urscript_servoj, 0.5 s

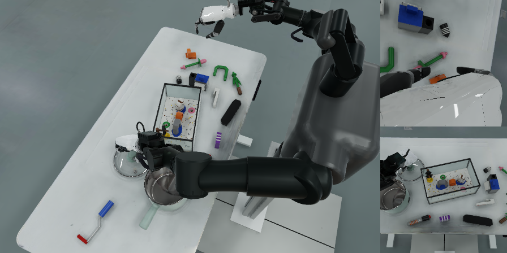R joints 22 -48 75 80 -115 19 13, 485 -347 203, 28 44 -85, 90 20 39, 37, tips -29 95 192, -31 166 205, -32 117 142, -51 122 141, -69 129 139. L joints -80 17 32 -54 85 0 10, 534 220 43, 12 22 -97, 83 -55 -2, 30, tips 12 99 199, 12 160 209, 20 115 147, 38 118 146, 56 125 146. Camera 148 525 1002, 21 -46 -86, -91 -41 0
servoj([0.3853, -0.8385, 1.3126, 1.3925, -2.0096, 0.3244, 0.2271]) # right
rq_move(162) # right
set_thumb([-0.029, 0.095, 0.192]) # right
set_index([-0.031, 0.166, 0.205]) # right
set_middle([-0.032, 0.117, 0.142]) # right
set_ring([-0.051, 0.122, 0.141]) # right
set_little([-0.069, 0.129, 0.139]) # right
servoj([-1.4046, 0.2954, 0.5571, -0.9341, 1.4892, -0.0033, 0.1809]) # left
rq_move(180) # left
set_thumb([0.012, 0.099, 0.199]) # left
set_index([0.012, 0.160, 0.209]) # left
set_middle([0.020, 0.115, 0.147]) # left
set_ring([0.038, 0.118, 0.146]) # left
set_little([0.056, 0.125, 0.146]) # left

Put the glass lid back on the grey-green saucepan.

rq_move(156) # right
set_thumb([-0.029, 0.096, 0.192]) # right
set_index([-0.031, 0.165, 0.205]) # right
servoj([-1.7552, 0.6579, 0.5929, -1.4238, 1.5314, -0.1021, 0.1612]) # left
rq_move(254) # left
set_index([0.012, 0.159, 0.209]) # left
